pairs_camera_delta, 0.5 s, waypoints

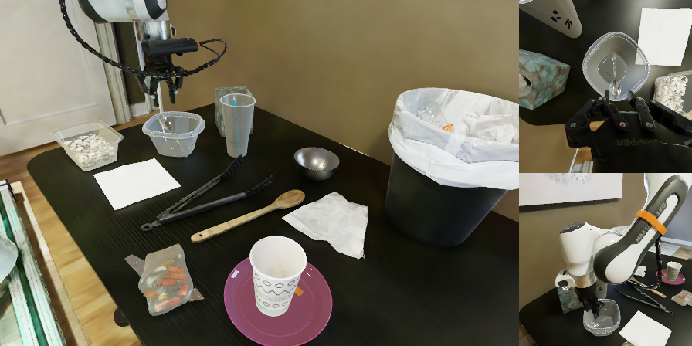R -282 -212 942, 0 87 50, -78 31 -54, 47. Camera 498, 5 -83 -56

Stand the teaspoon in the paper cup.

position x=-3 y=+45 z=+28 rotation rx=+0.2 ry=-0.6 rz=-0.5 grip=-1
